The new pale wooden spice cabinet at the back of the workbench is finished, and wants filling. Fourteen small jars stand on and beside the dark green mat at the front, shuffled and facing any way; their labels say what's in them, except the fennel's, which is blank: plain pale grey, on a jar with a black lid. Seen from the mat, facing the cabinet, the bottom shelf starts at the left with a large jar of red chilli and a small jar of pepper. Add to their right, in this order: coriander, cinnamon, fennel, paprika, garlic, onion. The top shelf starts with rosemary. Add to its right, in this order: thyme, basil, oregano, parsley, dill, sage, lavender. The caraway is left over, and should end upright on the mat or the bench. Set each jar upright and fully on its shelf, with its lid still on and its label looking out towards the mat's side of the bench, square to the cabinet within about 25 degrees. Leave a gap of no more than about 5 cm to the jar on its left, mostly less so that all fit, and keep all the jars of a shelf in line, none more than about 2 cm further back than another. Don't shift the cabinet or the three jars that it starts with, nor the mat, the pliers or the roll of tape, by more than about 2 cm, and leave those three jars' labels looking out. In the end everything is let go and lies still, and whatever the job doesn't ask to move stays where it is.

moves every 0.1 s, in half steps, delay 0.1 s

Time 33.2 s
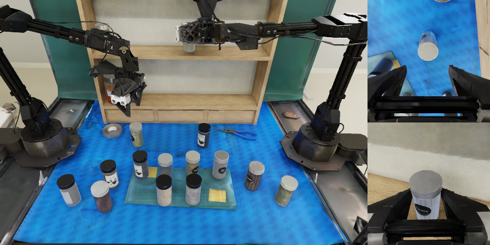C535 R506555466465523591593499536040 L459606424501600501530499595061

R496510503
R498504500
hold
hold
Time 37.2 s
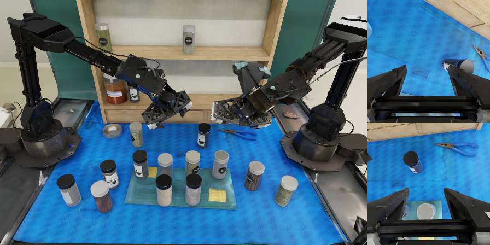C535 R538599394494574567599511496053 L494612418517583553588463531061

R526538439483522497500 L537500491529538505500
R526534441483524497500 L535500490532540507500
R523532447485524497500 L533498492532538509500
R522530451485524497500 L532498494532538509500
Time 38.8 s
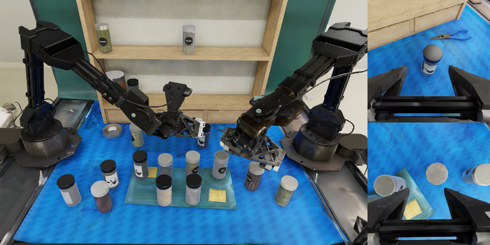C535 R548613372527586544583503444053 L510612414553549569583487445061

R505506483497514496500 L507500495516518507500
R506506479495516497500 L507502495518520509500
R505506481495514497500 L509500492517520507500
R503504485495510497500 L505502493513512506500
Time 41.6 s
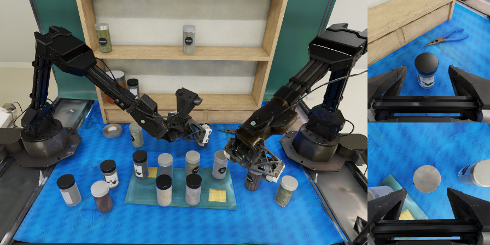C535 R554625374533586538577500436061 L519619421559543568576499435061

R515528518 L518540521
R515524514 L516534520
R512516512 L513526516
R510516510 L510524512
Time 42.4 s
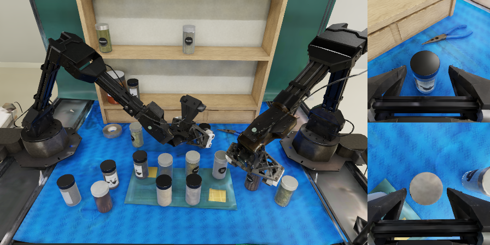C535 R555631376531587537577500436061 L522627424560544567575499434061

R510516510 L506520513
R510512508 L506516511
R508508509 L506512509
R510506508 L503512508
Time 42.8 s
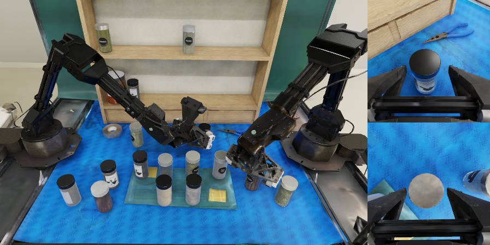C535 R555632376531587537577500436061 L522628424560543567575499434061

R510506508 L503510508
R507504505 L504510509
R503502504 L503508508
L501506506
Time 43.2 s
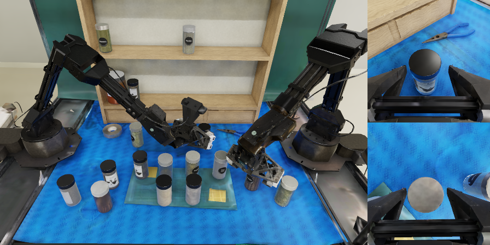C535 R556633377532587538577500436061 L523629425559544568576499435061

hold
hold
hold
hold
R500500500500500500470 L500498500500500500470
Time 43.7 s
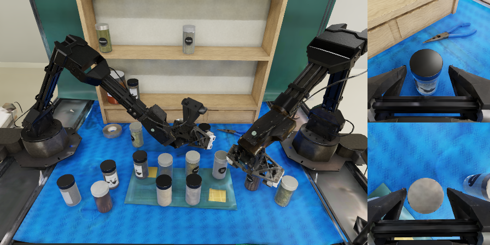C535 R557633377532587538577500436061 L523629425559544568576499435061

R500500500500498500470 L500498500500500500470
R500500500500498500482 L500498500500500500482
R500500500500500500489 L500498500500500500491
R500500500500500500489 L502498498500500500491
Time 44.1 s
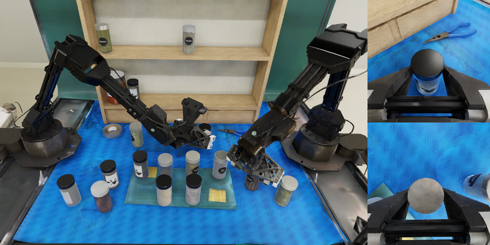C535 R557633377532587538577500436044 L523629425559544568576498435041

R500500500500500500489 L500498500500500500491
R500478500 L500476500
R500458500 L500452500
R493436517500492500490 L479426510500492500490
R483422529498486502490 L461404519500486500490
R482442524499490504490 L467428518500488498490
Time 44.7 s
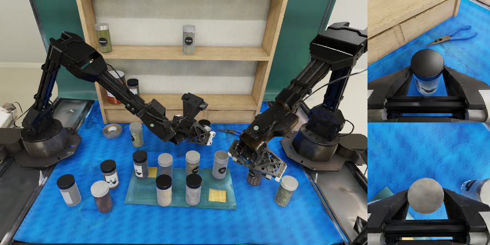C535 R557626380533585541579499439044 L520621427556545570578501438041

R485466509499496504490 L479462510500494498490
R491484497 L489488504
R491486494 L492492501
R491488494497498505490 L494490501
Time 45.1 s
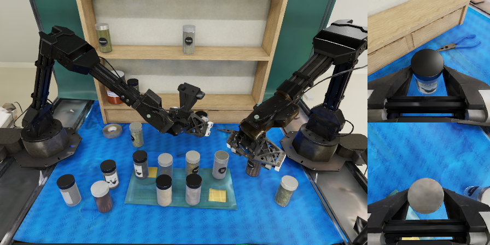C535 R557623382533585542580500440044 L518618428554545571580500440041

R491488494497498505490 L494490501
R493490493 L496490501
R495494495 L498494500
R498496498
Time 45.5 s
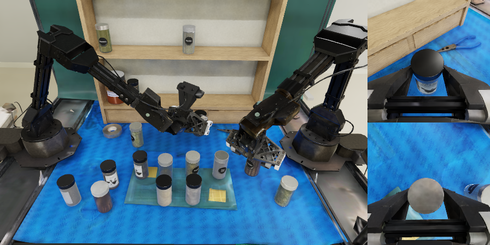C535 R555622382531586541580500440044 L518616428554544571580500440041

hold
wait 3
R496500521498492500490 L477494510500492500490
R487500543498484500490 L457486522500486500490
R486502559498478500490 L437478532500478500490
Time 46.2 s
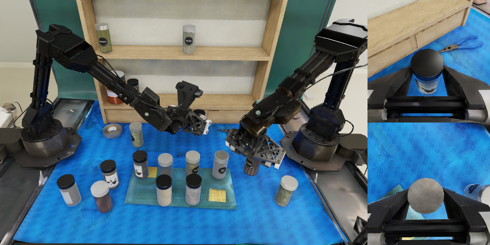C535 R554621383527587541584500445044 L514615429551544573582501442041

R486504571498478500490 L429478533498476500490
R489506565500480500490 L431480533498476500490
R489506563500478500490 L429482535500474500490
R489508565500476500490 L425484536500472500490
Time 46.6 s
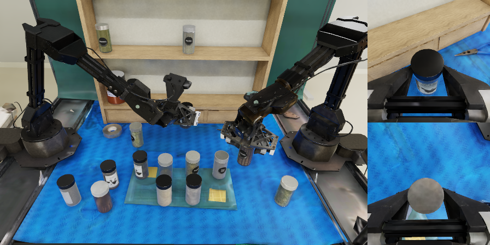C535 R551621394520588543591500458044 L503611435541545580589501454041

R489508565500476500490 L427486535502472500490
R487510567500474500490 L427484533502470500490
R486510568500470500490 L425482534500466500490
R488512559500474498490 L434484528500470500490
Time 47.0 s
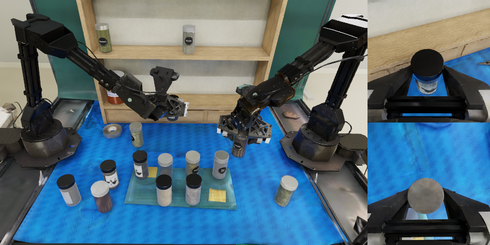C535 R548621404511589545597500476044 L490607440526544586596500471041

R488512559500470498490 L432486526500468500490
R489516565500464498490 L425484525500466500490
R494514548500476498490 L448492517500476500490
R494510544502474498490 L456494524500478500490
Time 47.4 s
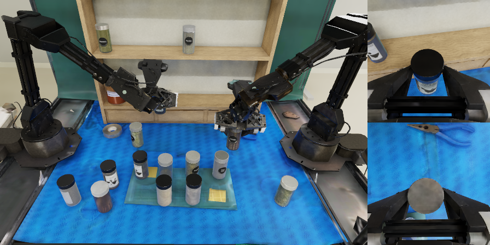C535 R545622413503589545600500494044 L479603444511544589599499488041

R492506546502466498490 L457496530500478500490
R491500550506458499490 L461500543500480500490
R489496553509460503490 L471504552502484500490
R488512545509460503490 L482510558500490500490
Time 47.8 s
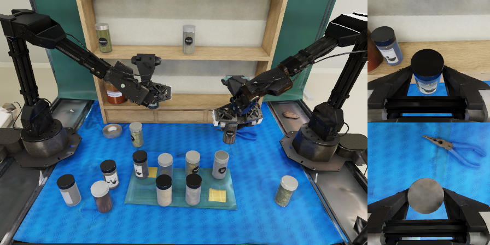C535 R543621420492588546598499518044 L472601451502544590600498499041

R489526539509466503490 L492514560
R495528527506478501490 L497512543
R503534516504488499490 L500512536
R506538509504494497490 L502514532
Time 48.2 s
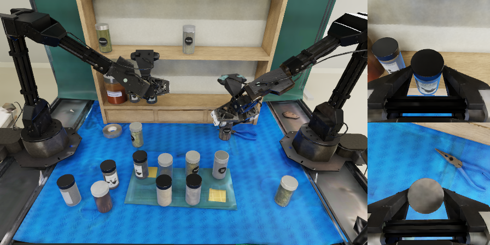C535 R541623424482586547594501534044 L471602459500545589600497501041

R505542507 L500514535
R507538505 L499514527
R509534505 L500516520
R509534505 L503520516
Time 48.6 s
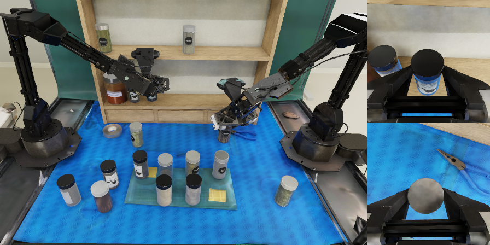C535 R541627425481586548594501535044 L471602464500545590600496501041

R511534504 L501522516
R511530504 L500522514
R511530502 L499530508501502506490
R511530502 L501534506501502506490
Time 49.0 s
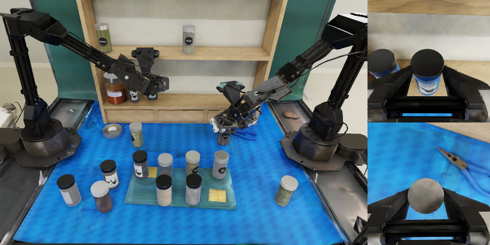C535 R541630425481586548594501535044 L471602466501544590600496501041

R511528502 L501534504
R509520503 L501526504
R511518502 L502524502
R511516502 L500522502
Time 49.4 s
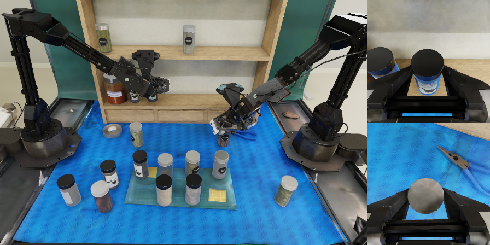C535 R541631425481586548594501535044 L471604466502544590600497500041

R511516502 L500520502
R511516502 L500520502
R509512503 L500516502
R504508501 L500508502
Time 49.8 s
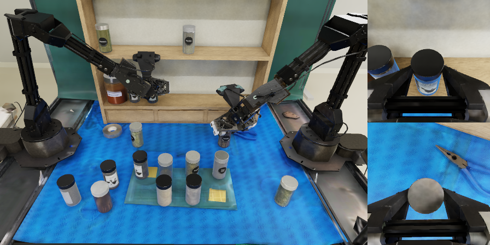C535 R542633425483586548594499535044 L471606466501544590600498500041

R502504502 L500504500
hold
R502502502
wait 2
R502502500498500500519 L500500500500498500514
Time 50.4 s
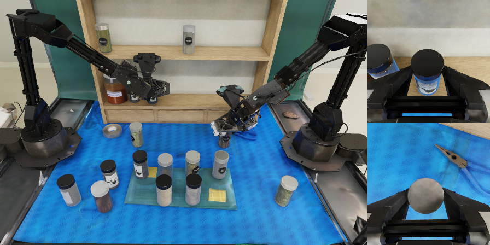C535 R542633425483586548594499535044 L471607466501544590600499500041

R502502500498498500519 L500500500500498500513
R500500500498500500514 L502500500500500500509
L502500500
hold
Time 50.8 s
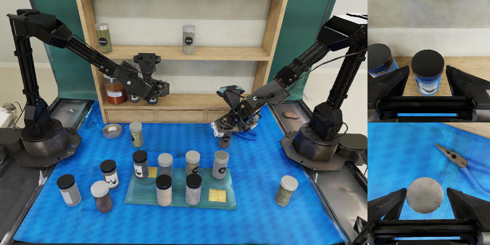C535 R542634425483587547594500535061 L471607466500544590600499500053

R498496500
hold
R498476500 L502496475
R496454501 L503492449
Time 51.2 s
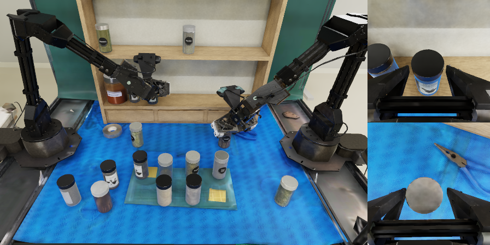C535 R543633425484587547594498535061 L471607466499544590600499501053

R494438491502500502500 L503488424498500498500
R495432481 L502486408
R497434474500498502500 L501486413495502497500
R501448461500496500500 L491490414489502498500
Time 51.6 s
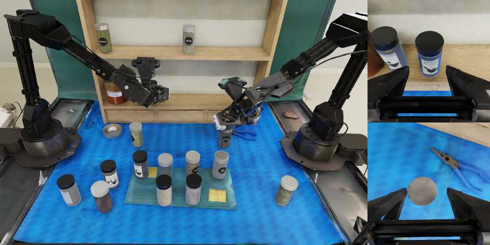C535 R544623424485586548594497535061 L470607453499545589600501501053

R503460451502496498500 L483494416486500498500
R504468444502494498500 L481498416484500499500
R506472442504494497500 L477502415482502499500
R506476444504496499500 L473506415480502500500
